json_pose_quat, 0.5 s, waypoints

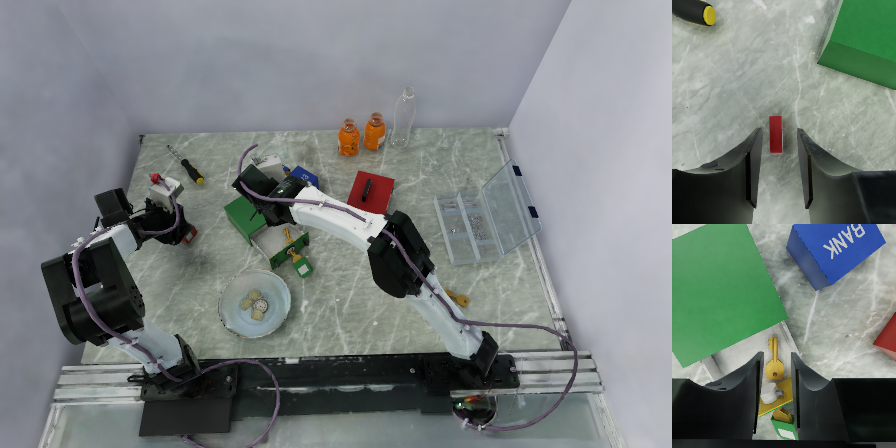R 378 111 100, 64 7 -76, 24 -96 11, 23. L 370 364 76, 71 -42 -57, -51 -86 0, 32. Camera -175 -1 952, 52 -2 -85, -3 -100 0
{"right": {"position": [0.378, 0.111, 0.100], "rotation": [0.010, 0.930, 0.133, 0.344], "gripper": 0.023}, "left": {"position": [0.370, 0.364, 0.076], "rotation": [0.122, 0.856, -0.231, 0.445], "gripper": 0.032}}

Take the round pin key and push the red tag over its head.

{"right": {"position": [0.377, 0.112, 0.051], "rotation": [0.010, 0.930, 0.136, 0.341], "gripper": 0.022}, "left": {"position": [0.372, 0.371, 0.036], "rotation": [0.120, 0.857, -0.232, 0.445]}}
